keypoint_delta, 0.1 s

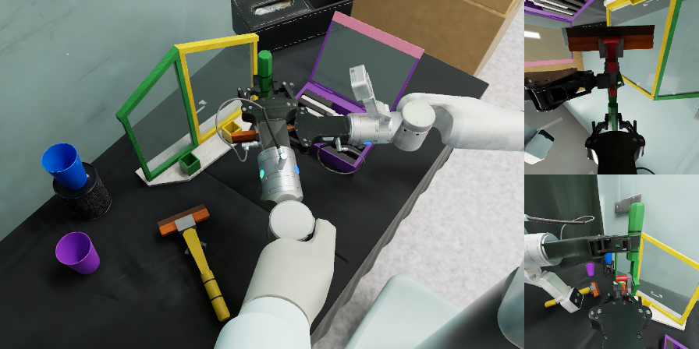R 22 654 490, -100 0 -3, -3 1 100, 0. L 5 553 510, -13 -9 99, -99 0 -13, 22. Camera 840, 0 86 52, 100 0 0

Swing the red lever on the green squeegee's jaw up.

R492502497500502499500502499 L500500500522500503478500497
